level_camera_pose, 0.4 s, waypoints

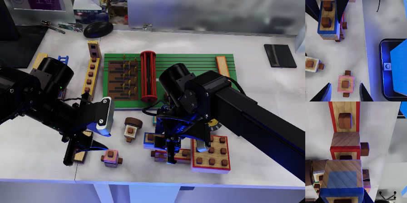R 37 598 302, -36 93 3, -7 0 -100, 31. L -85 554 274, 67 74 -6, -8 -1 -100, 30. Camera 701, 4 82 57, 100 -4 0
R509649326464593503493500400031 L479639319567574494492499400030

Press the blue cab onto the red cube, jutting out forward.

R509650325463593503493500400000 L479639319567574494492499400031
